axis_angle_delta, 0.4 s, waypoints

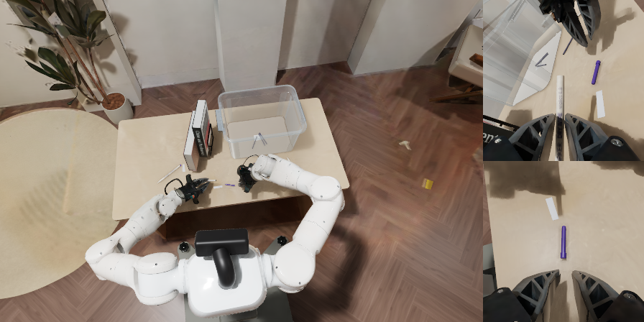R 469 -63 46, 12 48 -87, 97 -23 0, 20. L 477 101 66, 58 -70 -41, -70 -17 -70, 9. Camera -114 -45 1360, 47 -2 -88, -6 -100 0

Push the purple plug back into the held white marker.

right position: 0.5 2.4 -3.5; rotation: 0.35 0.19 -0.92 0.2; gripper: 2.1
left position: 0.0 0.0 0.0; rotation: -0.86 0.35 0.36 0.1; gripper: 0.0
